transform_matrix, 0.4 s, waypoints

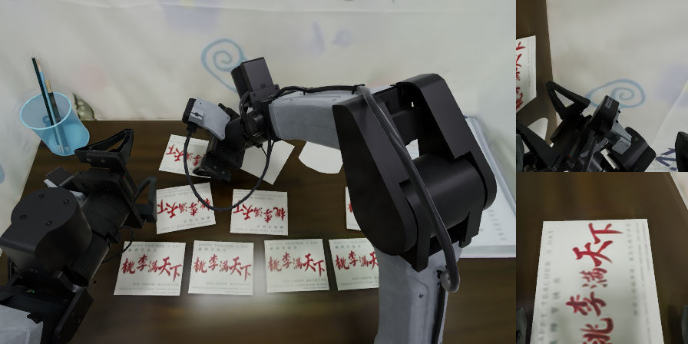R 428 20 29, 20 67 -72, 96 -27 1, 98. L 339 117 142, 92 -30 -23, 28 12 95, 98. Camera 62 -15 580, 48 -11 -87, -11 -99 6
right matrix: 0.184 0.963 0.197 0.428 0.696 -0.269 0.665 0.020 0.694 0.014 -0.720 0.029; gripper: 0.098
left matrix: 0.258 0.280 0.925 0.339 0.945 0.124 -0.302 0.117 -0.199 0.952 -0.232 0.142; gripper: 0.098

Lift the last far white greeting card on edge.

right matrix: 0.185 0.967 0.175 0.425 0.686 -0.254 0.682 0.021 0.704 -0.006 -0.710 0.012
left matrix: 0.259 0.279 0.925 0.339 0.945 0.124 -0.302 0.117 -0.198 0.952 -0.231 0.142
